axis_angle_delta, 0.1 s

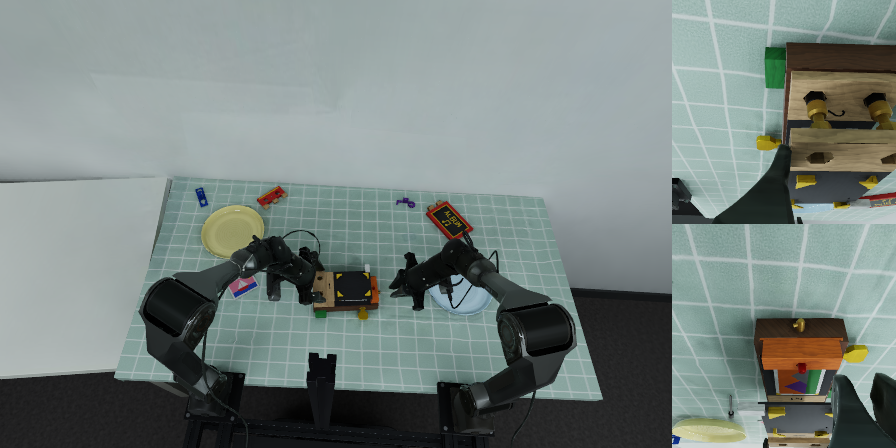R 247 -124 96, -6 49 -87, -99 -10 0, 16. L 253 69 93, 6 -50 -87, 99 11 0, 80. Camera -141 30 1025, 53 1 -85, 6 -100 3

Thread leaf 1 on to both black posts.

right position: 0.0 0.0 0.0; rotation: -0.79 -0.27 0.55 0.2; gripper: 1.6
left position: 0.2 0.0 -0.1; rotation: -0.16 0.73 0.66 0.5; gripper: 6.8
